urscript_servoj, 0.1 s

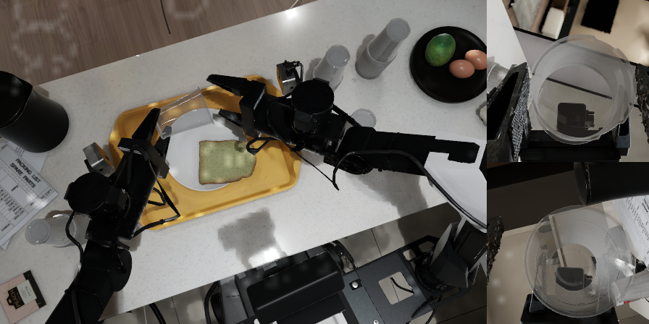R joints 40 100 -75 -27 1 90, 450 -18 268, 73 64 -23, -30 -1 -95, 91. L joints -30 93 -67 -27 -8 -88, 451 88 271, 74 -63 -23, 30 0 95, 55. Camera 239 30 865, 16 -7 -99, -40 -92 0
servoj([0.6927, 1.7475, -1.3054, -0.4643, 0.0134, 1.5622]) # right
rq_move(24) # right
servoj([-0.5179, 1.6273, -1.1615, -0.4730, -0.1451, -1.5360]) # left
rq_move(117) # left

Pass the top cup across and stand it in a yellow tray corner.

servoj([0.7016, 1.7485, -1.3084, -0.4642, 0.0036, 1.5628]) # right
rq_move(26) # right
servoj([-0.5168, 1.6266, -1.1601, -0.4702, -0.1468, -1.5380]) # left
rq_move(120) # left
